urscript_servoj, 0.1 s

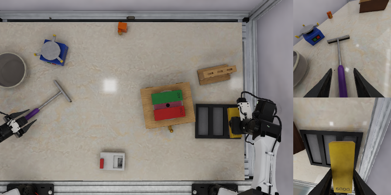R joints -18 98 71 -62 -8 -20, 301 -473 83, 6 13 -99, 4 -99 -13, 44. L joints 23 95 39 -9 57 74, 330 386 62, 54 -68 -50, -84 -51 -20, 49. Camera 355 -94 1230, 5 -1 -100, 0 -100 1
servoj([-0.3098, 1.7147, 1.2454, -1.0753, -0.1483, -0.3480]) # right
rq_move(138) # right
servoj([0.3971, 1.6535, 0.6770, -0.1573, 0.9866, 1.2986]) # left
rq_move(125) # left

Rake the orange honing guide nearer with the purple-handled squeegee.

servoj([-0.3297, 1.7440, 1.2197, -1.0338, -0.1363, -0.3310]) # right
rq_move(255) # right
servoj([0.4512, 1.7321, 0.7112, -0.2123, 1.0405, 1.2570]) # left
rq_move(134) # left
